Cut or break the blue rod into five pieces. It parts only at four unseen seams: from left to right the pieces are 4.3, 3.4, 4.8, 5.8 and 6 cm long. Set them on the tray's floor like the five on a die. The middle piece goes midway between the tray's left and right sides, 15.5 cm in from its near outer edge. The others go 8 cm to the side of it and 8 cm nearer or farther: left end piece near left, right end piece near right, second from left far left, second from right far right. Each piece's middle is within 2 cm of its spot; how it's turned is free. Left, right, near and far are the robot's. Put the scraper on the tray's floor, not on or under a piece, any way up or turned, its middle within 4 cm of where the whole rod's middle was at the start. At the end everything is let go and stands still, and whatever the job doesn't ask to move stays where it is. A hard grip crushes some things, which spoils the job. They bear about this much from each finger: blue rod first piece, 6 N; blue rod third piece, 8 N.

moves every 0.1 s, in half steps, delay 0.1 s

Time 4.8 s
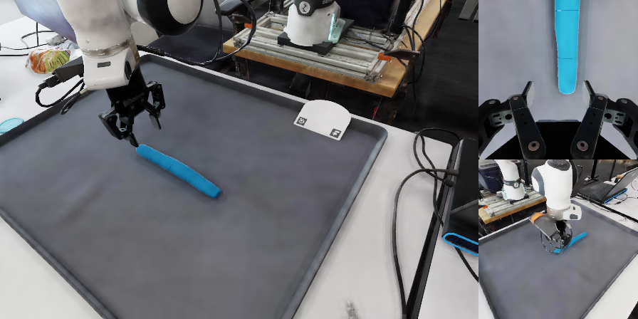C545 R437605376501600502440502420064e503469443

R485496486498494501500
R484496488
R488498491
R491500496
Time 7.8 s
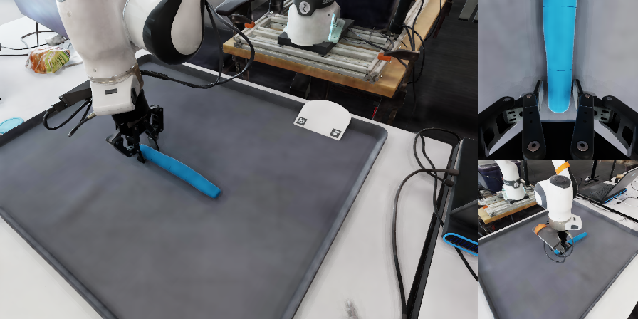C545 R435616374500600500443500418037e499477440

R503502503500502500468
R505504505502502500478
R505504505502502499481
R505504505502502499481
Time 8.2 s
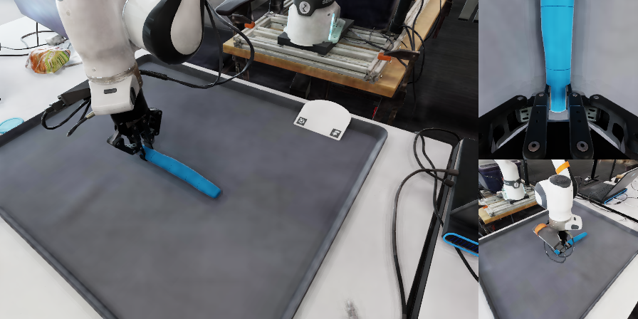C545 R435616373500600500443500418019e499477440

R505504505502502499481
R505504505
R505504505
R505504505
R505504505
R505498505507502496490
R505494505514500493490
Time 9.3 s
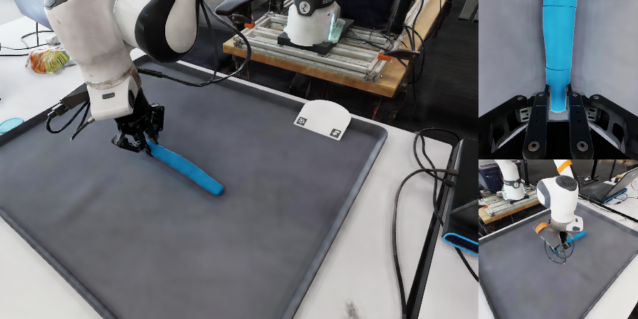C545 R438615377507599511442514419020e499478439

R505482514518500494490
R505482515518500494490
R503480513515500495490
R504480511514500495490
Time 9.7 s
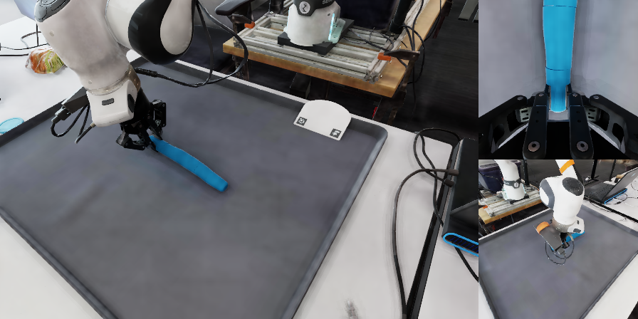C545 R441614380512597520443523421020e499480437

R502480511514500495490
R499482506509500496490
R497482505516508502490
R497482505523514508490
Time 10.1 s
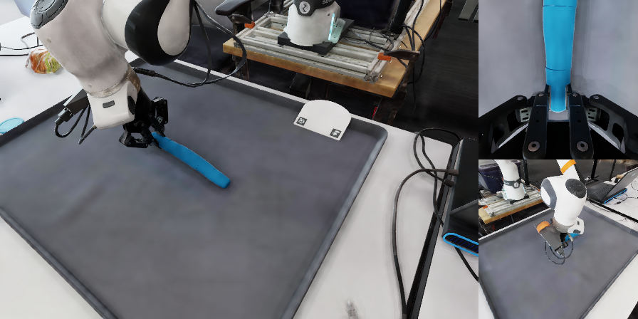C545 R442614383514596526442529424020e499481436

R496482501530522513490
R495482495531526518490
R492484492532528520490
R490486489532530522490
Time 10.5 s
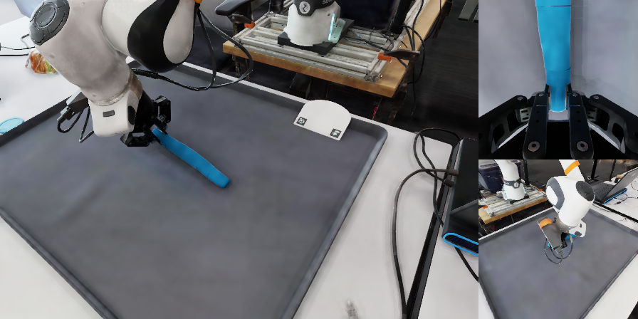C545 R443613385513592537433536435019e501483433

R489488487530530522490
R487488485530532522490
R487490485526528521490
R487488485523522516490
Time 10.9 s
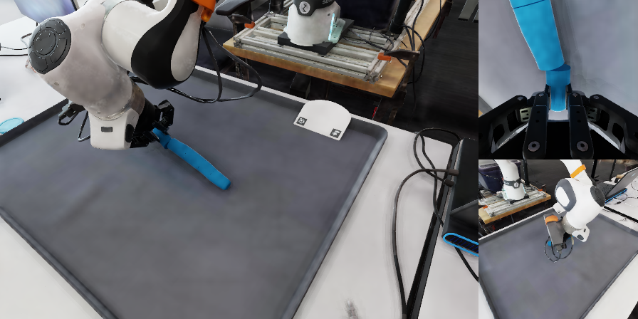C545 R443613385511586549420537452019e503489428

R487488485514512512490
R487486485507506506490
R487488487
R487488487
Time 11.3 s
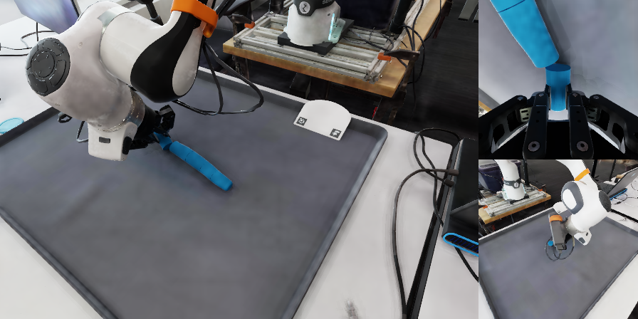C545 R443613385511583555415537461019e503495425

R489488487
R494490490
R499492494
R505494497
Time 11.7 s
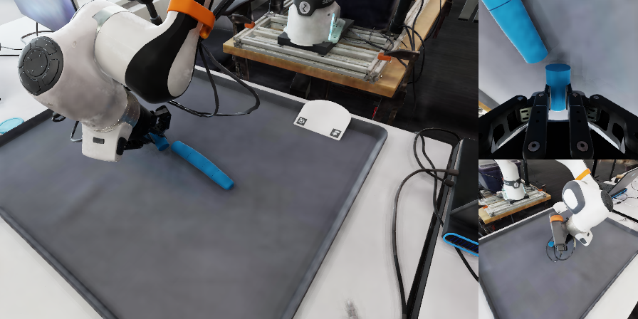C545 R441612384509583555415535461019e503496425

R506496499
R506498501
R504500501
hold
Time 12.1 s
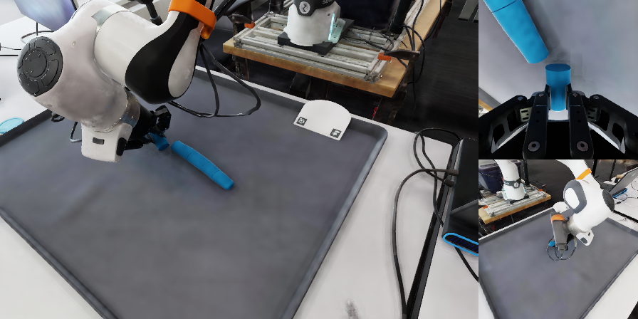C545 R441611383509583555415535461019e504496425

hold
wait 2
R499492506496500501490
R498484510494500501490
R502462527483500502490
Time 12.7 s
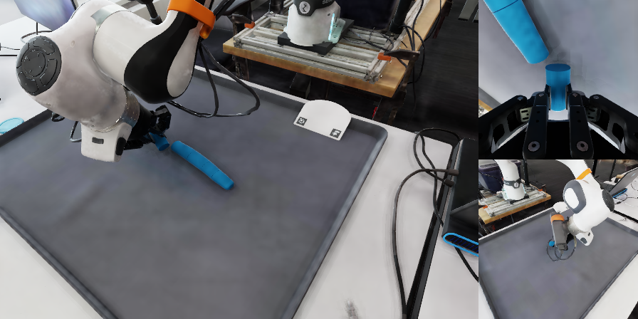C545 R441611383510583555415535462019e504495425

R510442544474498504490
R529438569470498503490
R550440590469498501490
R565452598471498501490
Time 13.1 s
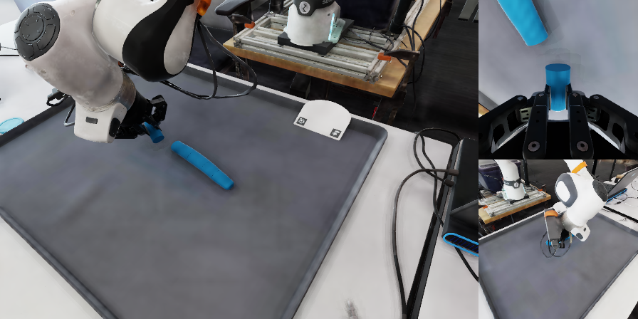C545 R439607387507588548413529460019e505485429

R576468604471496501490
R580480605471496501490
R582486606471494501490
R569486582477494501490
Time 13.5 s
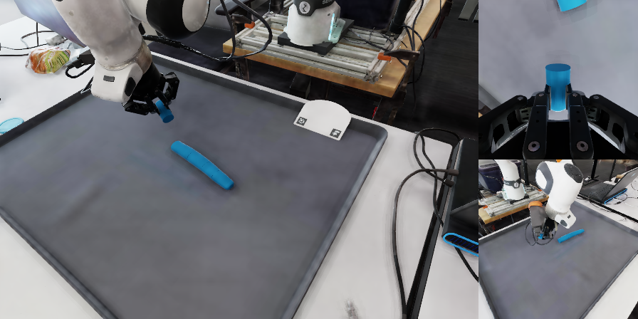C545 R445604399506593537412523458019e509468439

R567484580477494501490
R565484579475494502490
R565486588472494504490
R557484571477494503490
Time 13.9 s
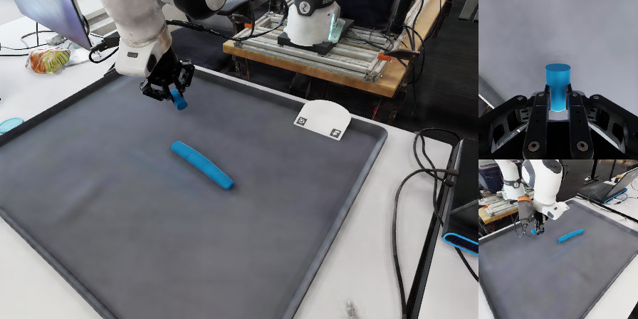C545 R451604411505596529412518456019e513459448

R558484574474494504490
R560486574472494504490
R563490581472494506490
R561504578470494505490
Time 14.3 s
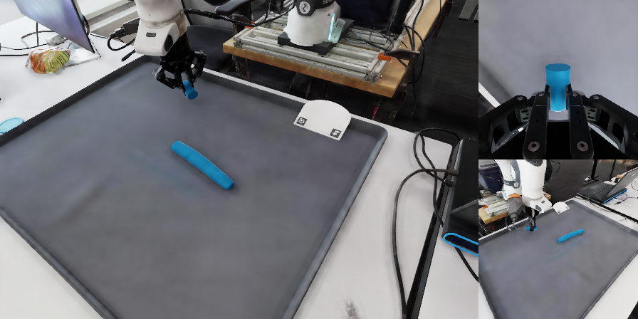C545 R457604421504598520412513454019e516453457

R556512569470494507490
R547516552474494506490
R537520534478492507490
R529520517482492506490
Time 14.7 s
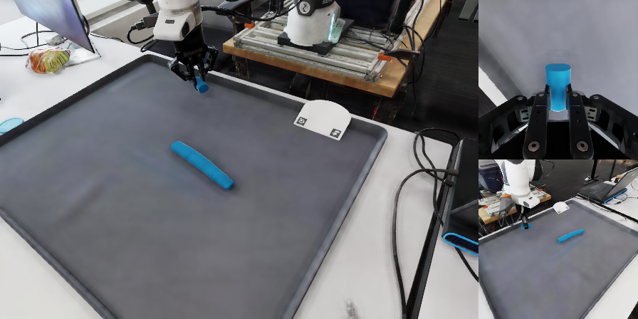C545 R462608431503600508411506454019e517450462

R521520507486492505490
R515520506490492506490
R509514504493494504490
R508516502495494505490
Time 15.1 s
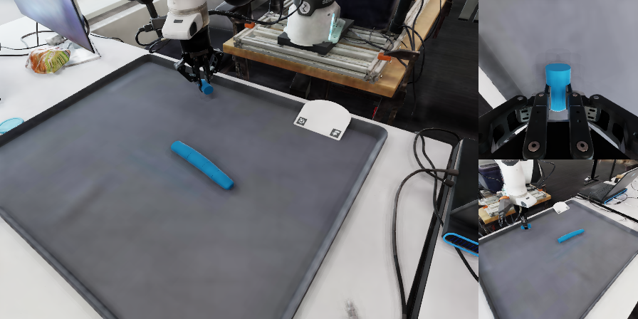C545 R465611433502600502412503453019e515450463

R508516502497494505490
R506518501497492505490
R506516499497492503490
R506514499497494503490
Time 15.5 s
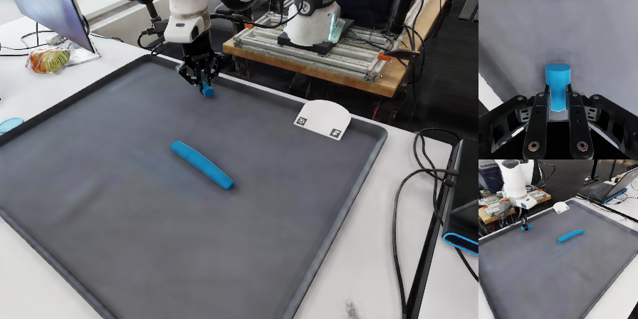C545 R465614433502600502412503453019e513451462

R504512499497494503490
R500508498497494505490
R501504496497494505490
R501502496495494503490
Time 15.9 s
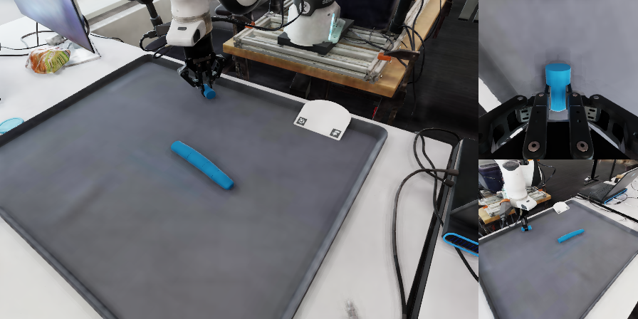C545 R465615434502600502412503453019e512452461

R501500496495494503490
R501498496497494503490
R501498496497494505490
R501498496497494503490
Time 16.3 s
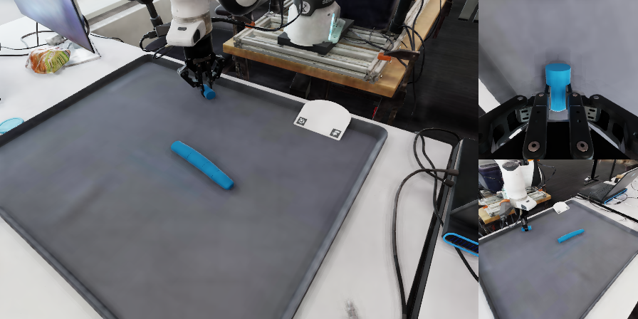C545 R465615433502600501412502453019e512453461

R504500499
R505500503
R505500505
R503498505
